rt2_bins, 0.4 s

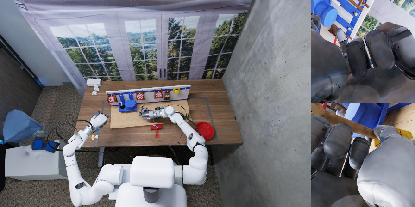R 617 114 100, 79 58 -19, 58 -81 -4, 10, tips -51 -148 239, -49 -165 239, -21 -128 155, -1 -126 152, 16 -134 143. L 447 358 258, 63 11 -77, 74 -37 56, 29, tips -72 153 216, -71 190 216, -33 154 119, -11 157 116, 4 170 108. Camera -157 -15 1381, 55 0 -83, 1 -100 0

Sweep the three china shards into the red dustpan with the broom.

0 123 123 114 128 128 128 255 128 128 128 128 128 128 128 128 128 128 128 128 128 128 128 128 128 128 128 128 128 168 128 128 128 128 128 128 128 128 128 128 128 128 128 128 128
